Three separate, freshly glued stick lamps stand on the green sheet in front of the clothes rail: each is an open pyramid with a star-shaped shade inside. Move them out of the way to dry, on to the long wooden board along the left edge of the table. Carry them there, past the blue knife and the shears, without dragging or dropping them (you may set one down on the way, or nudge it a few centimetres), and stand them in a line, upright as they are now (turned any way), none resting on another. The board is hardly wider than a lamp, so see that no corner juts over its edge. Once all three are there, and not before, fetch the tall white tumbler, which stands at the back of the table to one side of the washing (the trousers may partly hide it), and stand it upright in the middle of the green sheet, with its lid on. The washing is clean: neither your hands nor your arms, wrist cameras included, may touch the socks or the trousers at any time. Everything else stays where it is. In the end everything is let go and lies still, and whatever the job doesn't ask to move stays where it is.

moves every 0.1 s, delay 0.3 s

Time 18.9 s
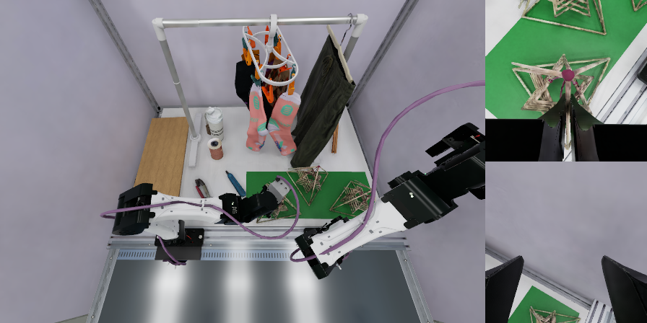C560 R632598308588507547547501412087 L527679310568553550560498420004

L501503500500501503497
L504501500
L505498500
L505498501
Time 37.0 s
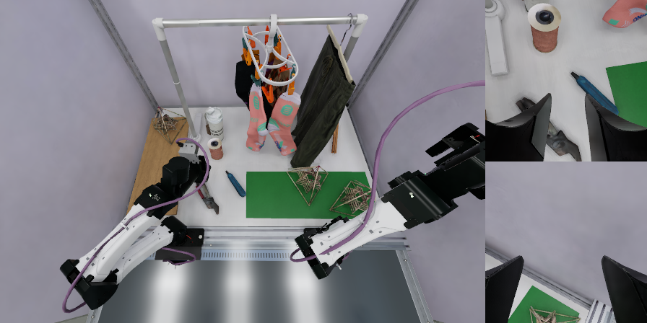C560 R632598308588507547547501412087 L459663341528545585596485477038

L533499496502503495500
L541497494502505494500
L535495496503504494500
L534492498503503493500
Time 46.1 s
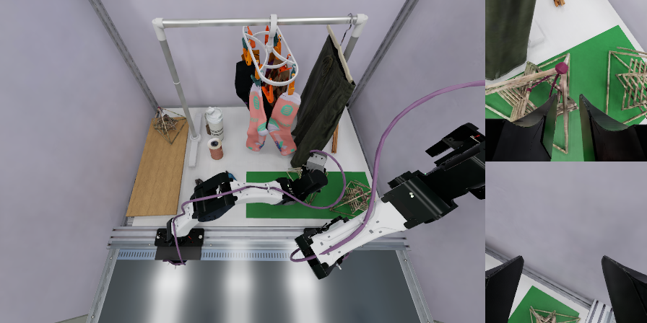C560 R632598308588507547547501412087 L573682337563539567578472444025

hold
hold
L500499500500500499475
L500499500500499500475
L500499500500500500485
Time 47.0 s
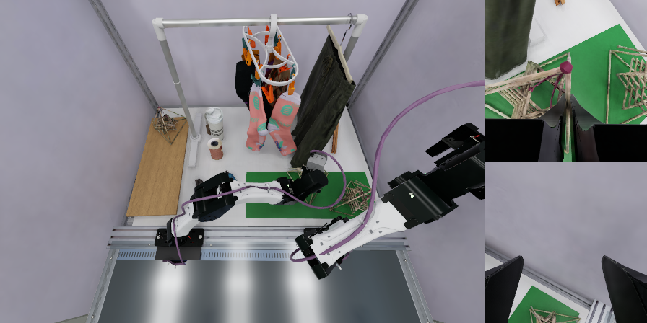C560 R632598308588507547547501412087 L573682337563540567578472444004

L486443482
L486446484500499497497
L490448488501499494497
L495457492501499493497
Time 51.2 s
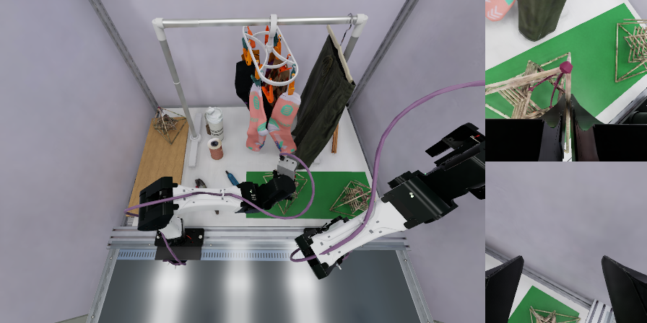C560 R632598308588507547547501412087 L542668324564542564577473442004

L462492493502504498497
L460496496501503500497
L451501497501503501497
L459501498501503501497
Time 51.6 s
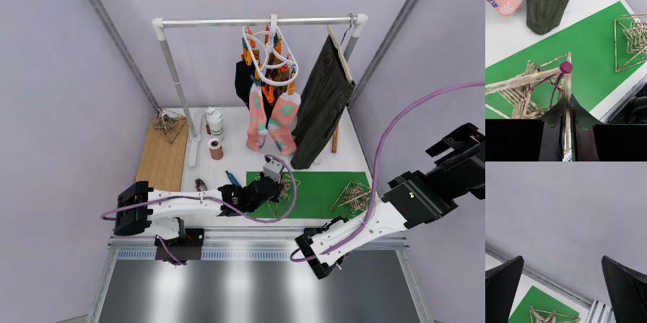C560 R632598308588507547547501412087 L532665321567540562574471439004

L457503498501502502497
L457506498501502503497
L449512498500501505497
L457512498500501505497
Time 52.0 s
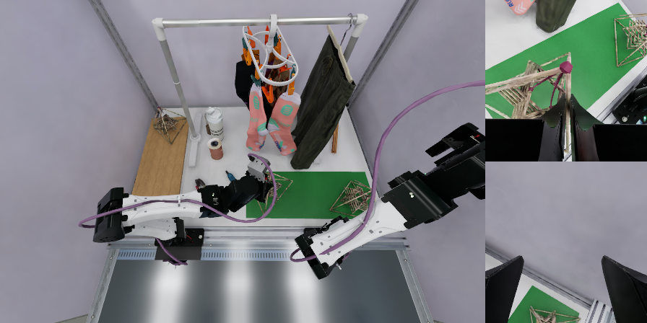C560 R632598308588507547547501412087 L520661320570537562572468438004

L457510499500500505497
L457513500500499505497
L449517501499497507497
L458517501499498506497
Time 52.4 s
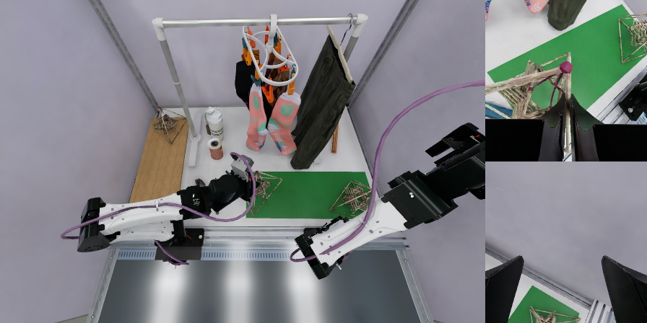C560 R632598308588507547547501412087 L508659321570536562572467438004

L458515501499496506497
L458518503499495507497
L451521504498493508497
L459519503499494507497
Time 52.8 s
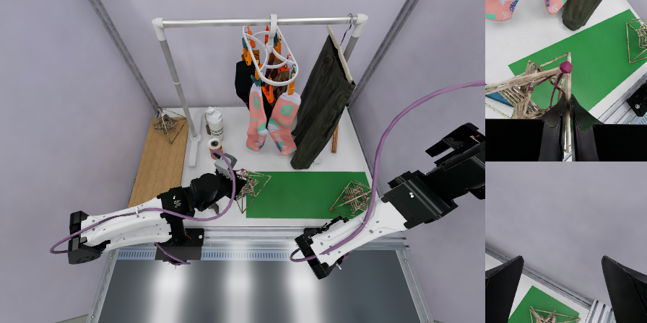C560 R632598308588507547547501412087 L497657322568535565574467441004

L459519504498492506497
L459521504498491507497
L452522508497487507497
L463522505497490507497
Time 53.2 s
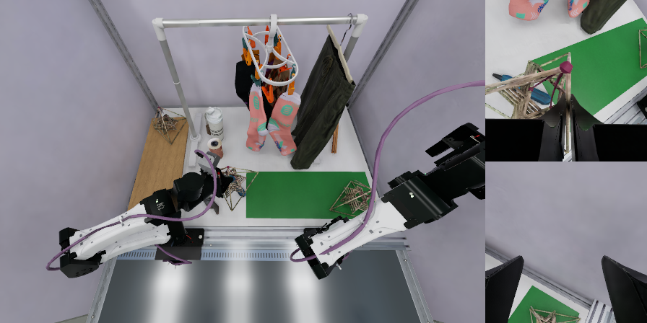C560 R632598308588507547547501412087 L484655324562533571578467447004

L463521506497489507497
L462520507497487506497
L461520509496486506497
L457517510497483505497
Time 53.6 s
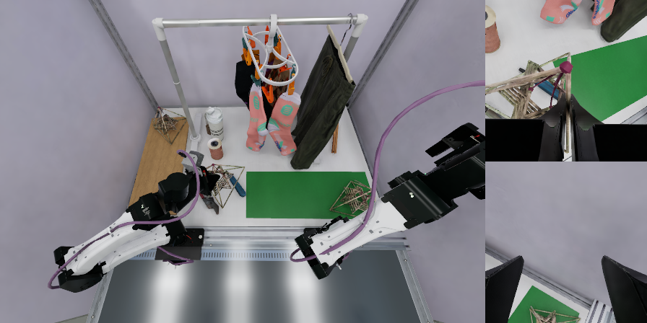C560 R632598308588507547547501412087 L472655327553533578584467457004

L457516510497482505497
L467515507497486505497
L464513508497484504497
L461510510498482503497
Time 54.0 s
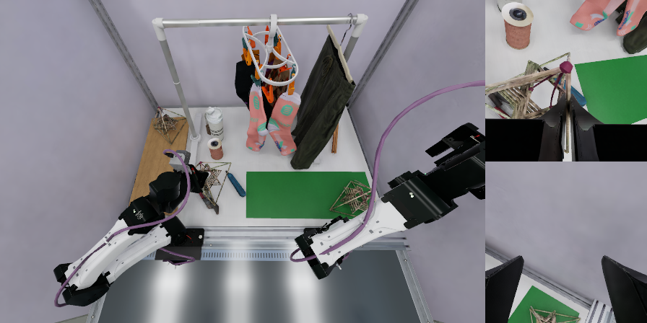C560 R632598308588507547547501412087 L461656330540535585590467471004

L466508508499484503497
L465506509499483502497
L465506509499484502497
L470505508499486502497
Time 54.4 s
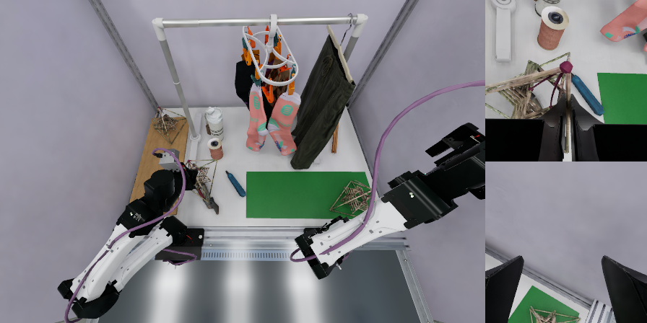C560 R632598308588507547547501412087 L450657334523537590594469489004

L466505510499484502497
L468504511499485502497
L473504510499488502497
L468503515500485502497
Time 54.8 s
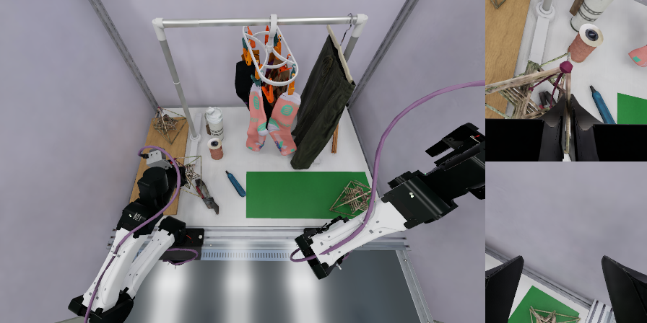C560 R632598308588507547547501412087 L437657337501537593594469511004

L469501519501487501497
L471499520502488501497
L467501525502487501497
L469501528503489502497
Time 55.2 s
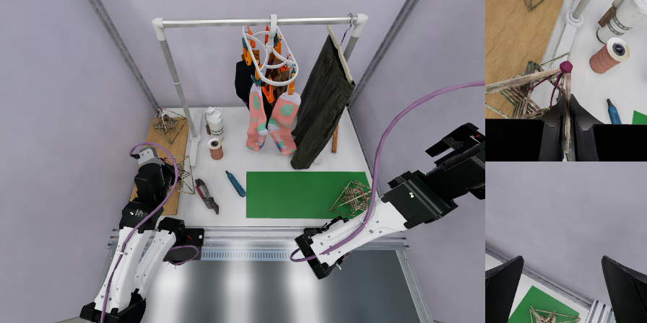C560 R632598308588507547547501412087 L427659340485540590591470528004

L467501532504488502497
L474500525504491502497
L476501527504493502497
L475501529505493502497
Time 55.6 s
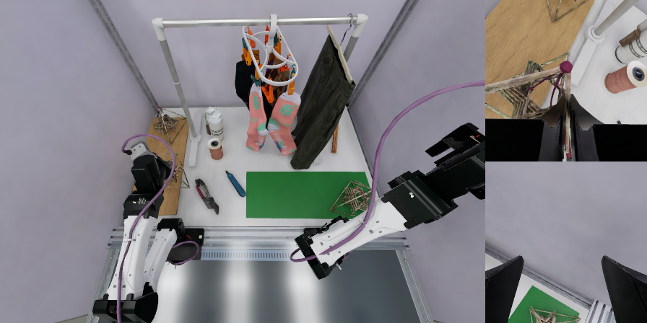C560 R632598308588507547547501412087 L417660346470542586585471544004

L469502534505491502497
L475499528506493502497
L476501531505494502497
L476498533506494503497
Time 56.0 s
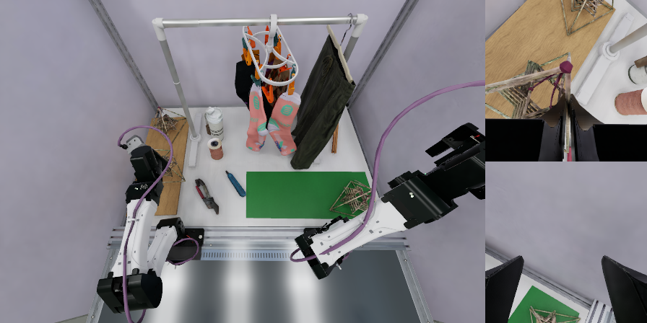C560 R632598308588507547547501412087 L408663354462543582580472553004

L472494539508493503497
L476493533507494503497
L477492532508494503497
L479489530508495503497
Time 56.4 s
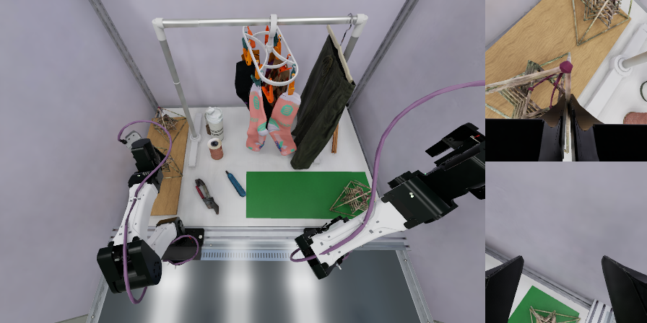C560 R632598308588507547547501412087 L403668361457546578577473558004

L479490531508495503497
L481493528507495503497
L483493522507495503497
L485491518506495502497
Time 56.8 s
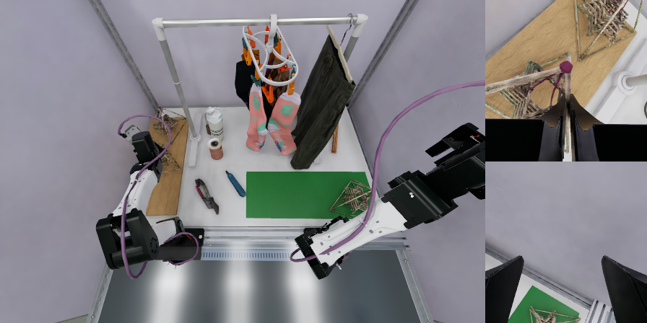C560 R632598308588507547547501412087 L397672372454546576574473562004

L487489516506496502497
L488489514506496502497
L489492511506496502497
L490494510505496502497
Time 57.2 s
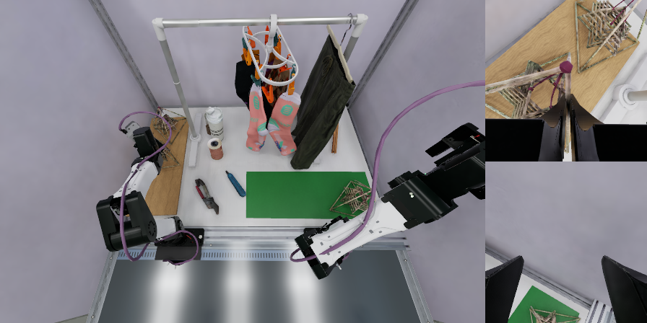C560 R632598308588507547547501412087 L394674378452545575573474563004

L490494510505496502497
L490492510505497501497
L491491508505497501497
L493490505505497501497
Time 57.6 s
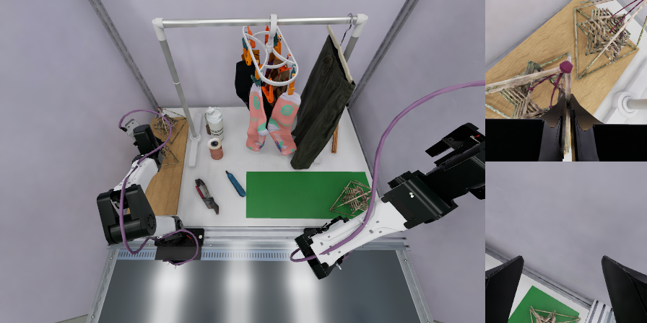C560 R632598308588507547547501412087 L392674381450544575572474564004

L494490503504498501497
L494491502504498501497
L494491502504498501497
L495493502504498501497
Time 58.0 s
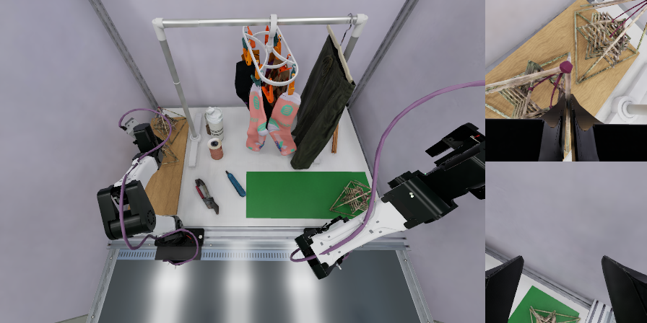C560 R632598308588507547547501412087 L391674383450544574572473564004

L495493502503498501497
L497494501503499501497
L498497500
L499498500
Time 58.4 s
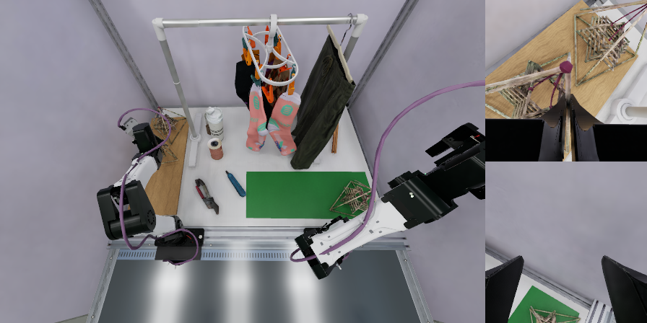C560 R632598308588507547547501412087 L391674383449543575571473564004

hold
hold
L501502498
L501502498
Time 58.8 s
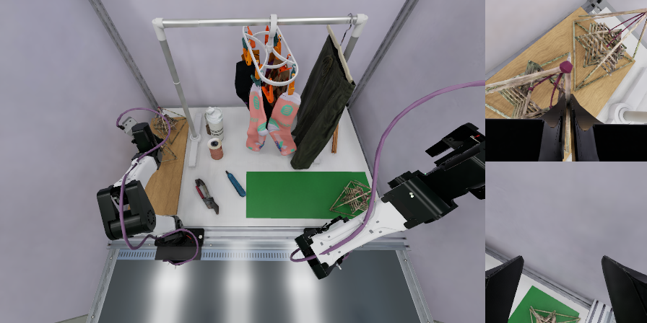C560 R632598308588507547547501412087 L390672384448540575571471564004

L501502498
L501502498
L501502498
L501502499
L501502498
L501502498
L501502498
L501502499
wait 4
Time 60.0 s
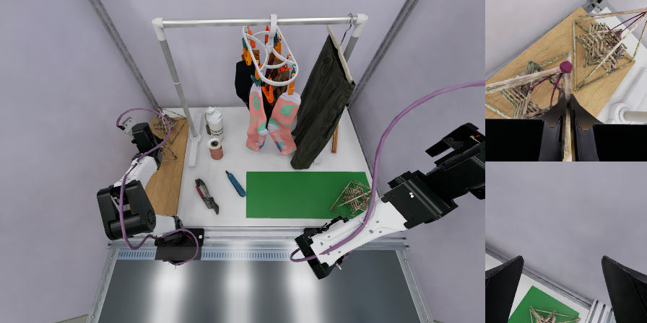C560 R632598308588507547547501412087 L390672384448540575571471564004

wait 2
L501505501
L502509502500499500497
L502512503
L501511505
L500512505
L501515506
L502519505
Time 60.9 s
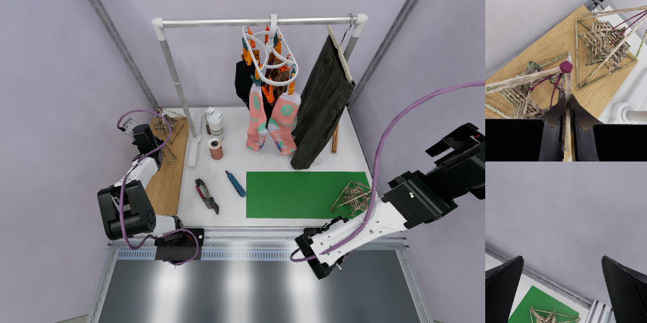C560 R632598308588507547547501412087 L389673383447540575570471565004

L502519504
L503515504
L502511504
L502508505
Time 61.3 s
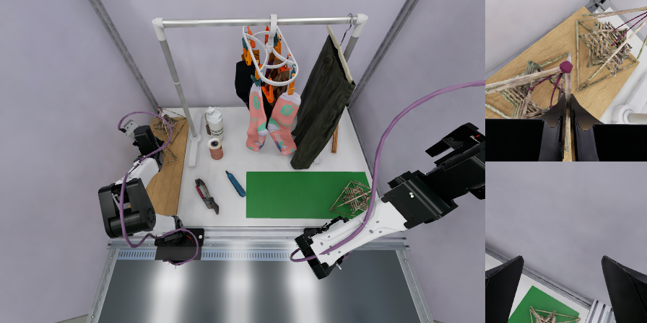C560 R632598308588507547547501412087 L389675383446539575570471565004

L502509504
L502510504
L502510503
L502509503
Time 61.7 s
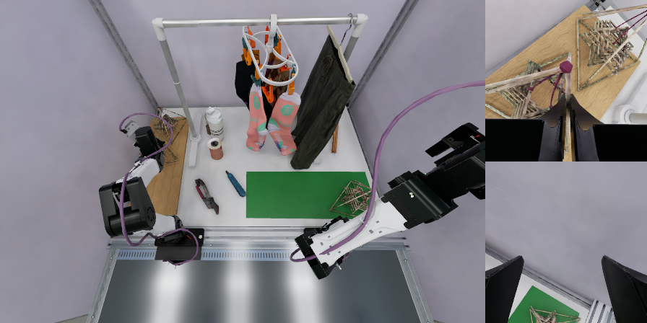C560 R632598308588507547547501412087 L389676384446539575570471565004

L501505501
hold
hold
hold
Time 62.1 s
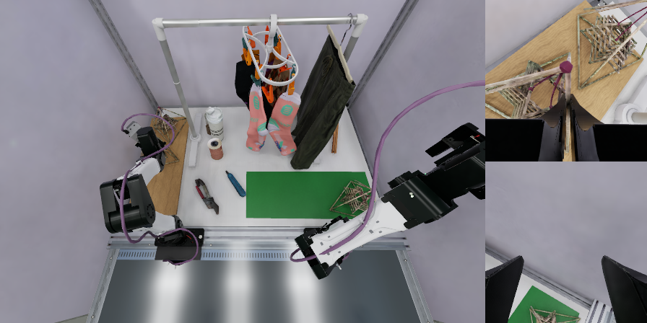C560 R632598308588507547547501412087 L390679384447540574570472565004

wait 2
L500499500500499500527
L500499500500499500527
L500499500500500500524
hold
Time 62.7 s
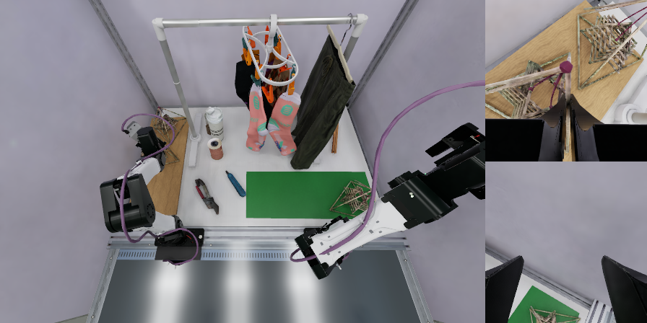C560 R632598308588507547547501412087 L390679384447540574570471566005

hold
hold
hold
L508493490500500500508
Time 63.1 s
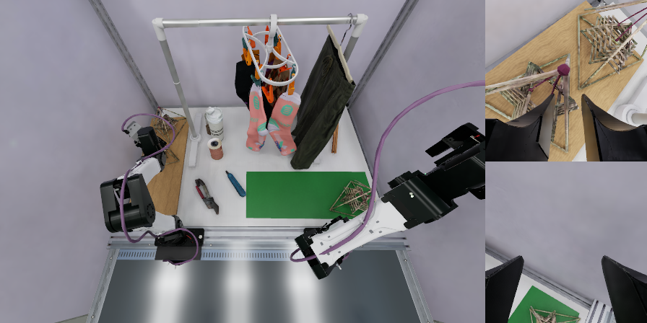C560 R632598308588507547547501412087 L390679384446540574570471566030

L516486479500500500508
L515487479500500500506
L518483472
L518487468
L523493460495500499500
L520497465495500499500
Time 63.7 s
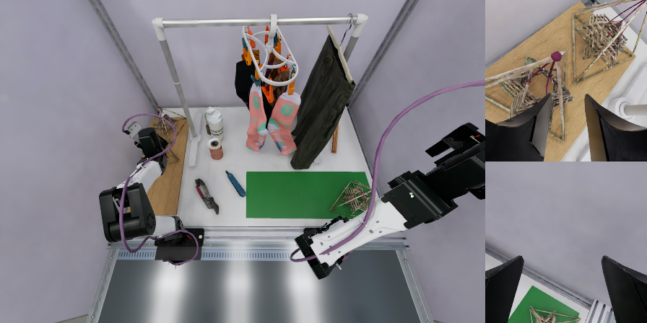C560 R632598308588507547547501412087 L393674381447537576571470564037

L520499464495504501500
L522506463494508502500
L527511460493512503500
L532507461494517504500
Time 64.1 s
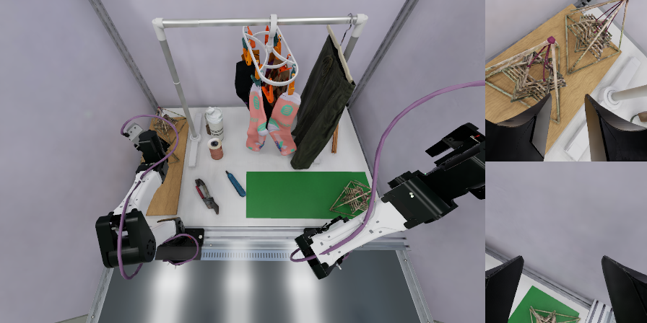C560 R632598308588507547547501412087 L400666373448534578572468562037

L537506464495521505500
L533511471493519504500
L536516473492521505500
L538518474492523505500
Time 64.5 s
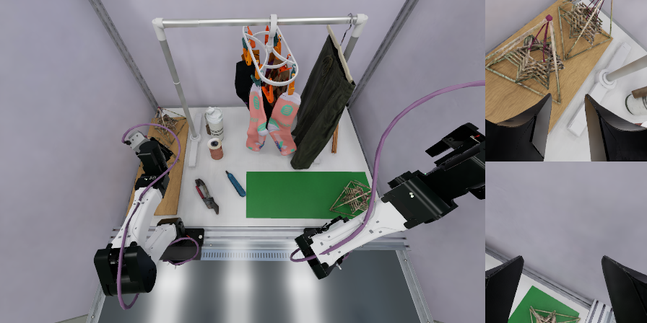C560 R632598308588507547547501412087 L406664364454532582577468556037

L532519477492520505500
L535516476493522505500
L538514478494524505500
L532517482493520504500
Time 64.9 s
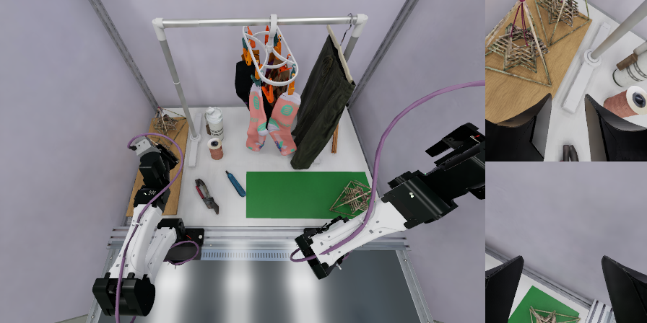C560 R632598308588507547547501412087 L416662356468529590587470540037

L535519481493522504500
L537518481494523505500
L545516479495528505500
L548515479496530505500
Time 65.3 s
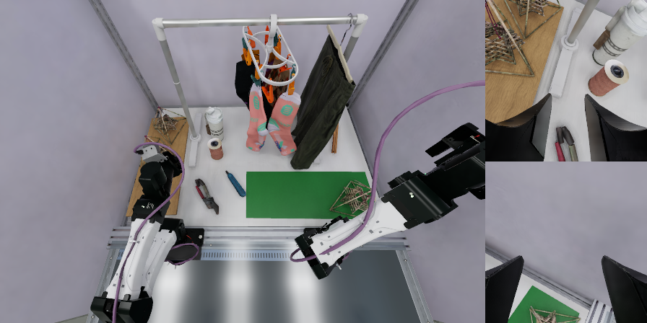C560 R632598308588507547547501412087 L426660350486526596594472521037

L548515480496530505500
L549516480496530505500
L550515480497530505500
L550513481498530505500
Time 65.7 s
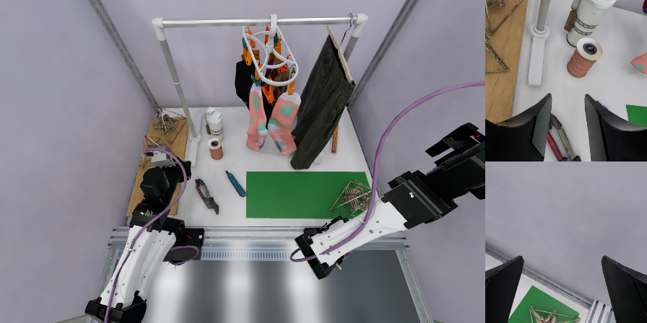C560 R632598308588507547547501412087 L439661345511526596597475496037

L535512486498521504500
L535509488499521503500
L538508490500521503500
L535507492501519503500
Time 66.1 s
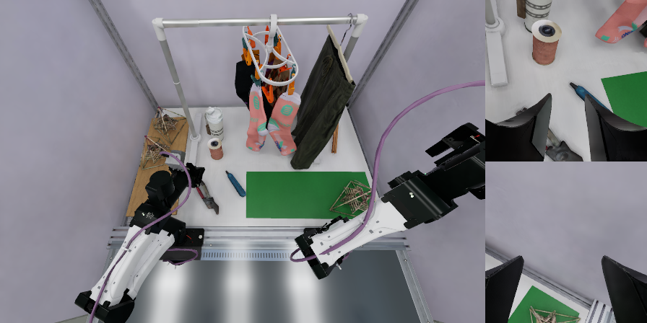C560 R632598308588507547547501412087 L452663340534527590593477472037

L540506491501520502500
L541504492502520501500
L540502492503519501500
L545502492503520501500
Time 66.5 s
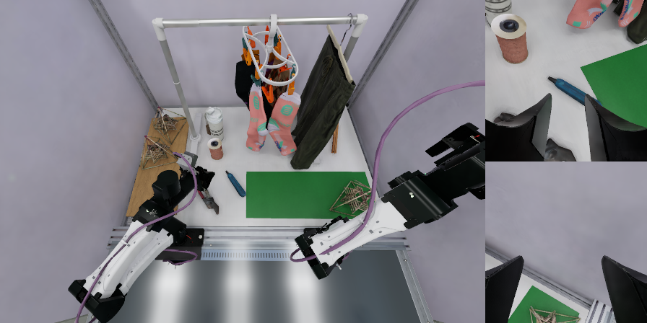C560 R632598308588507547547501412087 L462665336550529582586478455037

L545501492504519500500
L548499491504520500500
L550498491504519499500
L551495491505518498500
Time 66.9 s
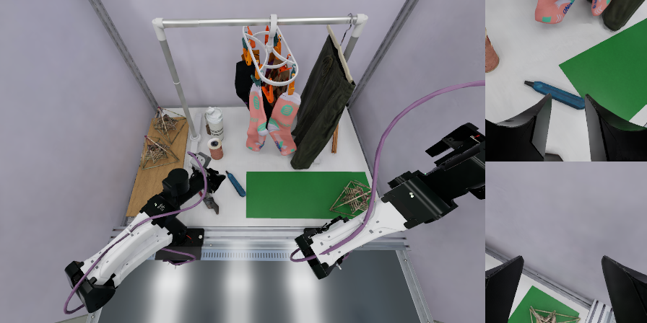C560 R632598308588507547547501412087 L473666334563530572577479440037

L552491492506518497500
L541485495507514496500
L542480496507513495500
L545473496508513493500
